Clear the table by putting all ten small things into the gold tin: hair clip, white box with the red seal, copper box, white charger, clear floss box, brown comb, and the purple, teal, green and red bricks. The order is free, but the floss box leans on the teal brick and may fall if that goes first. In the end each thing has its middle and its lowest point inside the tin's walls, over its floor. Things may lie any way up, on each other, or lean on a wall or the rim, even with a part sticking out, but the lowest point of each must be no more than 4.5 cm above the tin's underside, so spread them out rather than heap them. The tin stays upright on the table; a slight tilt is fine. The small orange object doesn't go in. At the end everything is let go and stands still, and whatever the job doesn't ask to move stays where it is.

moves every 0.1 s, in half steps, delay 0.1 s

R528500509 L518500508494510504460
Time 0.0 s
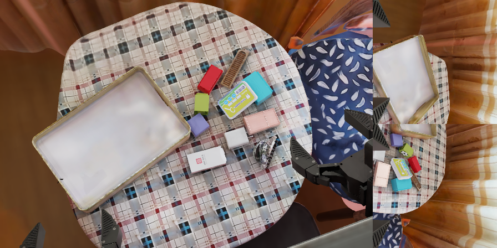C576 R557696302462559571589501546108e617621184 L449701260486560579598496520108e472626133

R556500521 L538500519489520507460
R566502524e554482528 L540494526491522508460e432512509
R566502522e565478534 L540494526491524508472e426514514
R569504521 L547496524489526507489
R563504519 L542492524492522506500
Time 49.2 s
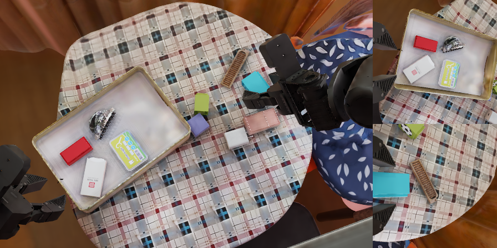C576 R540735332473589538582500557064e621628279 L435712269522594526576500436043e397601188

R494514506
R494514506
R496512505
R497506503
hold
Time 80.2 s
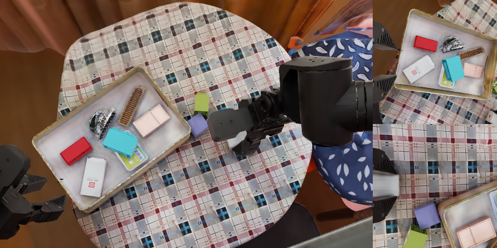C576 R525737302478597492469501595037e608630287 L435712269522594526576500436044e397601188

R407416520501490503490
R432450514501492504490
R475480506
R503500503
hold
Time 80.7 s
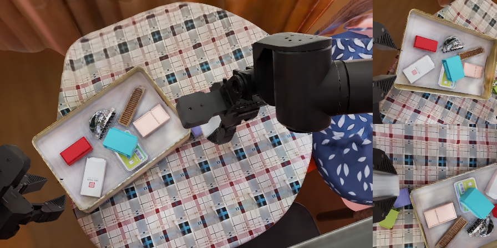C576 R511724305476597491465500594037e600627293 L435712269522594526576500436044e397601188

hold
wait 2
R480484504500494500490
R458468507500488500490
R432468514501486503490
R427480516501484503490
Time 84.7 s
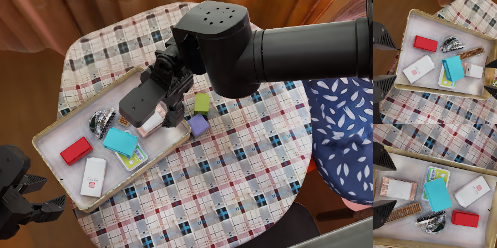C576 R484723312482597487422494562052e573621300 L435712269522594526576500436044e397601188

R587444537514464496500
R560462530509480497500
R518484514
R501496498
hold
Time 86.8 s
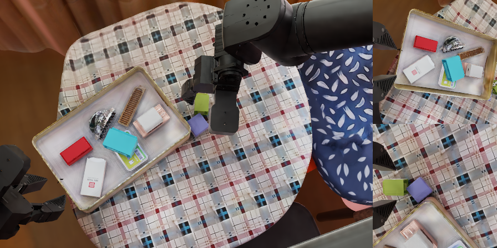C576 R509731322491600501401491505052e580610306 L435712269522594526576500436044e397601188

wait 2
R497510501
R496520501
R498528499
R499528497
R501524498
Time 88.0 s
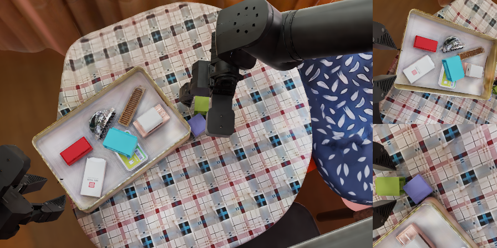C576 R507739323491600501401491505052e575615304 L435712269522594526576500436044e397601188

R501510498
R501504496
hold
hold
R501502498498498499460
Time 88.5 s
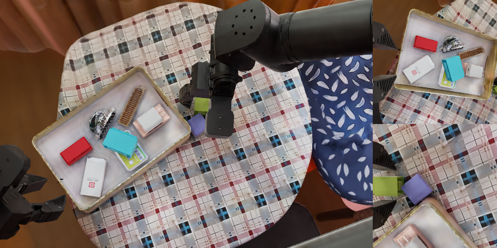C576 R507740323491600501401491505052e574616303 L435712269522594526576500436044e397601188

R501502498498498499460
R500502500500500500460
R501502498500500500469
R501502498500500500469
R501502498500500500469
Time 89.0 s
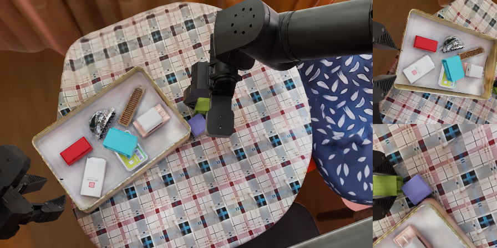C576 R507740323491600500400491504032e574615304 L435712269522594526576500436044e397601188

R498462506
R497424516
R470410522501518504490
R449420515501534509490
R439440499499536510490
R439454499499538508490
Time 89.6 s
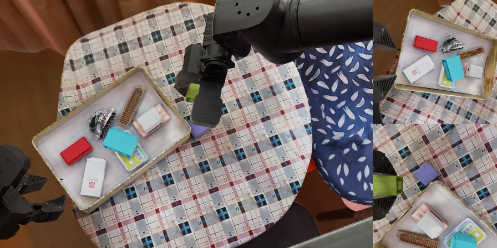C576 R501725325489599502402489519032e579609306 L435712269522594526576500436044e397601188

R462474500499522504490
R484492491
hold
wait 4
R477490499501514504490
R454482500500526506490
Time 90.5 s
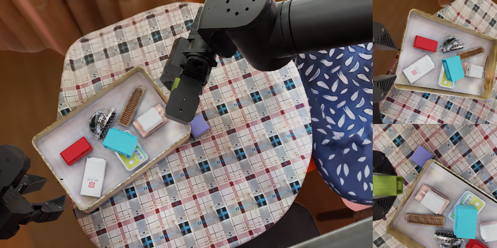C576 R495720326487599505408486536032e576610306 L435712269522594526576500436044e397601188

R431486492499530508490
R423492491499534508490
R425506492499536508490
R427516493499536508490
R441534493499534508490
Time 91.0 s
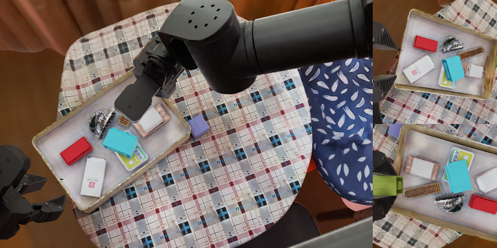C576 R477719326482598510425480563032e567616302 L435712269522594526576500436044e397601188

R456542494498530508490
R477538494499524504490
R486532498499514502490
R491530497499506502490
R496528501500504500490
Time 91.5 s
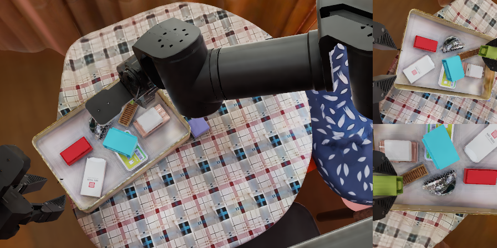C576 R471727325480597512437478574032e557623295 L435712269522594526576500436044e397601188

R494522498500504500490
R494516498
R496516499499502502490
R496516501
R496514501500504500490
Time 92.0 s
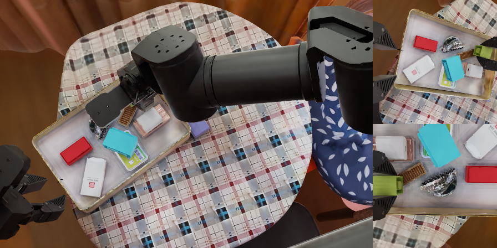C576 R470732325480597512439478576032e555625292 L435712269522594526576500436044e397601188

R496512499
R496508499
Re502510494
Re506508496
hold
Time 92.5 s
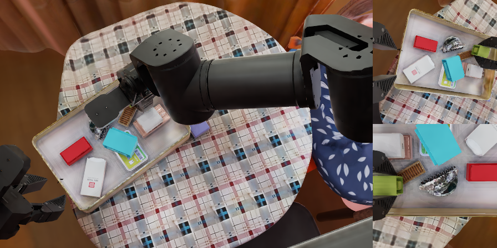C576 R469734325480597513440478577032e553627290 L435712269522594526576500436044e397601188

hold
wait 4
R500498500500500500514
R500496500500500500514
R503474499500500500512
R506452500502500501506
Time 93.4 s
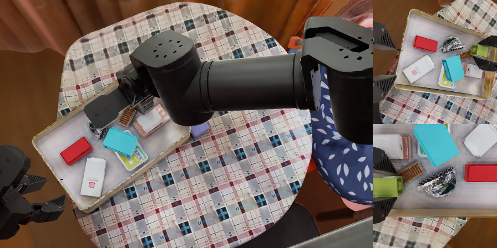C576 R470733324481597512440478577043e556626292 L435712269522594526576500436044e397601188

R535432490494500498500
R567424476487502496500
R548450488492502498500
R511480497
R499498497
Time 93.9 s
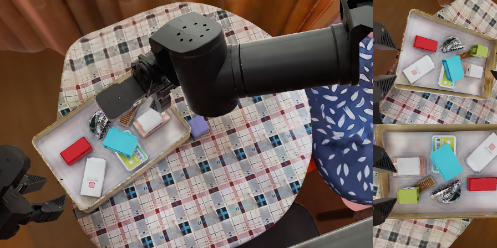C576 R479720322483598508441483579044e566622298 L435712269522594526576500436044e397601188

hold
hold
R529500488496500499516
R556500478493500496516
R573502478491502495512
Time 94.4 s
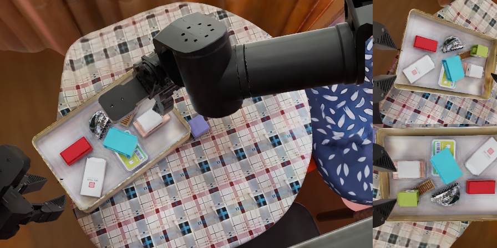C576 R484720320484599506441486579055e571621299 L435712269522594526576500436044e397601188

R572502473491500495505
R572502473491500495500
R568504474491500495500
R565508475491502495500
R544508483
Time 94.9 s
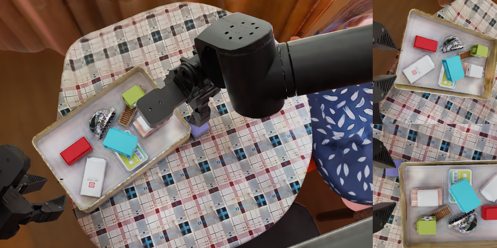C576 R499721315487599499441493580060e583620301 L435712269522594526576500436044e397601188

R530516487
R527522488496500499500
R522518490
R511520497496500499500
R503524497
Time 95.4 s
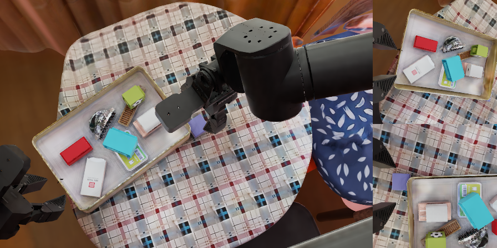C576 R506724312488599496441497581060e588621300 L435712269522594526576500436044e397601188

R505526497497502497500
R499520496
R499516497
R501516496
R501516496
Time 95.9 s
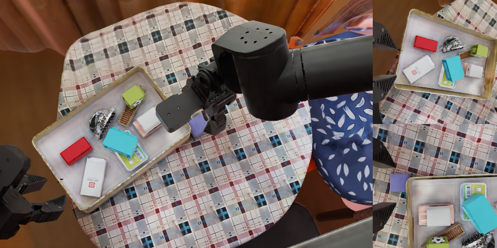C576 R506729312490599494441499581060e586623299 L435712269522594526576500436044e397601188

R501516498498500499500
R501510498
R500506500
hold
hold
